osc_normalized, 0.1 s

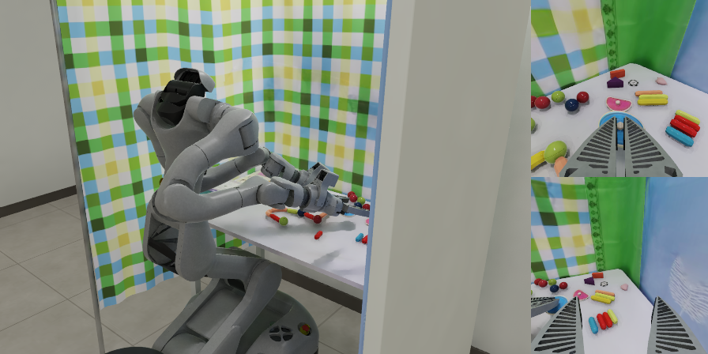R 326 -421 176, 88 -32 -35, -35 -94 -2, 119. L 498 -274 75, 63 -55 -55, -66 -75 0, 11. Camera -1012 -1138 825, 72 60 -34, 64 -77 0

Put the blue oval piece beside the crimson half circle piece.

[0.000, 0.000, 0.000, 0.000, 0.000, 0.000, -0.98, -0.012, -0.062, -0.076, 0.005, -0.001, -0.043, 0.90]
